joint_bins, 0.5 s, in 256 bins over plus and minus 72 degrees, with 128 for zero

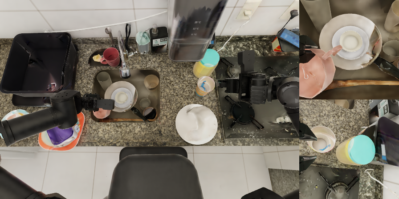R joints -35 -65 28 -105 -117 64 -44, 486 -304 315, 49 19 -85, 16 -98 -13, 29. L joints 94 117 57 -112 20 35 -23, 448 285 140, 33 -14 -93, -94 6 -34, 2. Camera 150 -1 1048, 33 3 -94, 1 -100 -2

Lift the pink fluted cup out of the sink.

128 128 128 128 128 128 128 72 128 128 128 128 128 128 128 0
